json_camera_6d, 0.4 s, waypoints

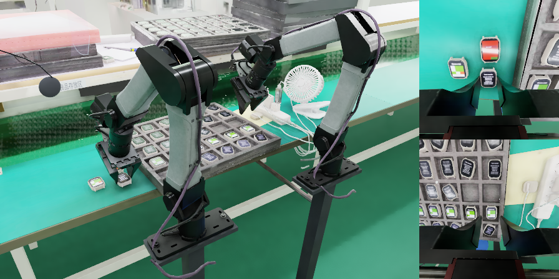R 127 -109 1134, -35 52 78, 80 -27 53, 46. L -251 104 941, -28 58 77, 80 -29 52, 39. Camera 584, 0 -86 -50
{"right": {"position": [0.127, -0.109, 1.134], "rotation": [-0.483, -0.814, 0.324, 0.804, -0.265, 0.532], "gripper": 0.046}, "left": {"position": [-0.251, 0.104, 0.941], "rotation": [-0.522, -0.763, 0.380, 0.805, -0.293, 0.516], "gripper": 0.039}}

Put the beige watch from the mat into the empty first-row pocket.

{"right": {"position": [0.127, -0.109, 1.134], "rotation": [-0.482, -0.814, 0.324, 0.804, -0.265, 0.532], "gripper": 0.046}, "left": {"position": [-0.254, 0.100, 0.943], "rotation": [-0.524, -0.772, 0.358, 0.798, -0.298, 0.524], "gripper": 0.027}}
